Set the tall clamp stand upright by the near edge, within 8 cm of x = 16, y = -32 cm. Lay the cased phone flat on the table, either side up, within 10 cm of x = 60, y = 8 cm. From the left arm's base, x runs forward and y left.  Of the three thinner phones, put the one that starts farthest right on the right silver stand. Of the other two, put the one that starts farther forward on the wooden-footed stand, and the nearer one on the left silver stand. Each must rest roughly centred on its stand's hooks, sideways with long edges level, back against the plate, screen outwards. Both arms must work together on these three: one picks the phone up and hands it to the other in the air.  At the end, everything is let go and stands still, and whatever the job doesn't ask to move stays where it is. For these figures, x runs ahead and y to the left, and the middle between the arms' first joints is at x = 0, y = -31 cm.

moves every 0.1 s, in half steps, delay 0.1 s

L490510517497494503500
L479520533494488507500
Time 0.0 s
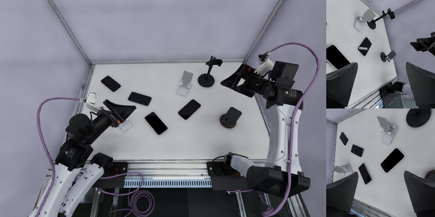C560 R569637360462548579583555506090 L459639332554515583553417480089

L465534556492482512500
L460544569489480516500
L464544568490484517500
L466538567493486518500
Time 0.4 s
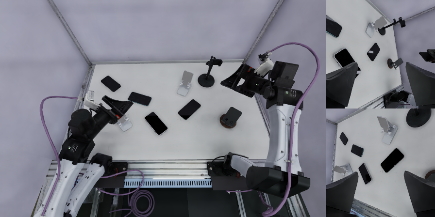C560 R569637360462548579583555506090 L453645340543523587558419493089

L466530567497486519500
L462526573498484520500
L469514559503488516500
L463514562503486518500
